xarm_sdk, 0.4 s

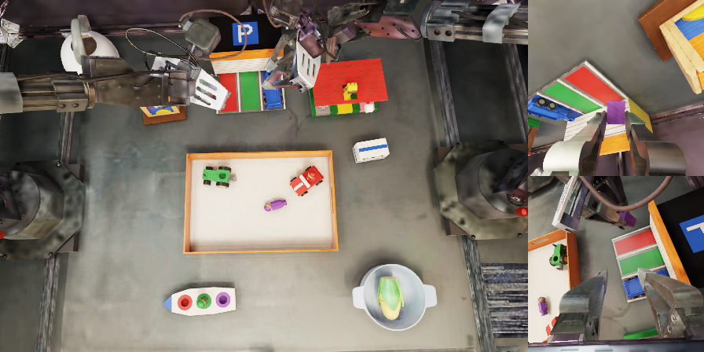R 233 -29 116, -5 75 -66, 95 -16 -26, 40. L 251 97 65, 51 -26 -82, 53 85 6, 19. Camera -108 -17 725, 22 1 -98, -4 -100 -2
right.set_servo_cartesian([233.1, -29.2, 116.0, -158.7, -44.7, 65.1])
right.set_gripper_position(536)
left.set_servo_cartesian([251.4, 97.5, 64.9, 176.0, 34.4, 145.9])
left.set_gripper_position(256)

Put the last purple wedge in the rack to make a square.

right.set_servo_cartesian([235.5, -31.3, 122.0, -155.4, -47.1, 62.4])
right.set_gripper_position(540)
left.set_servo_cartesian([248.5, 112.9, 85.3, 178.0, 29.4, 140.1])
left.set_gripper_position(94)
